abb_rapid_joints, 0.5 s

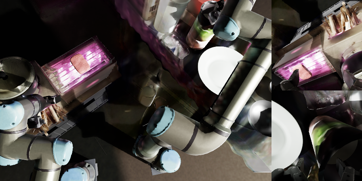R joints 53 -81 48 -80 -95 40, 542 -518 602, 26 -29 -92, 95 25 19, 68. L joints 72 -126 112 -103 -83 -14, 372 300 425, 46 -1 -89, 3 100 0, 87. Camera 73 1 1214, 33 -13 -94, -17 -98 8
T_ROB_R: MoveAbsJ [53.3,-80.6,48.1,-80.1,-94.8,40.2], vmax, fine, tool0;
T_ROB_R: g_MoveTo 67.7;
T_ROB_L: MoveAbsJ [71.7,-126.3,112.2,-102.9,-83.1,-14.4], vmax, fine, tool0;
T_ROB_L: g_MoveTo 87.4;

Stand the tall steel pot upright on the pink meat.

T_ROB_R: MoveAbsJ [53.3,-80.8,48.4,-80.5,-94.8,40.3], vmax, fine, tool0;
T_ROB_R: g_MoveTo 0.0;
